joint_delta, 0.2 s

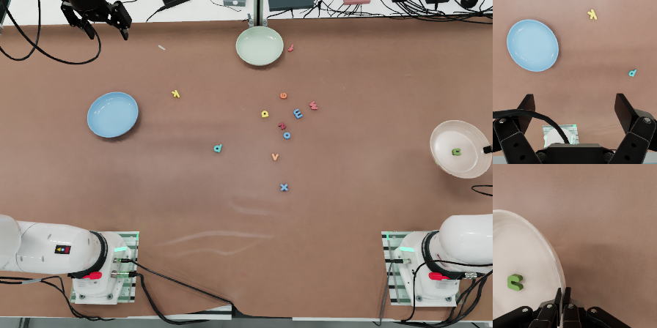R joints -12 0 -35 -142 23 120 -62, 314 -739 129, 4 48 -88, 0 -88 -48, 5. L joints -3 0 -9 -98 0 94 -10, 535 403 416, -4 1 -100, -6 -100 -1, 89. Camera -42 22 1037, 33 3 -94, 0 -100 -3

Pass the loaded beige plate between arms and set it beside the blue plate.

R502508499509488488515495
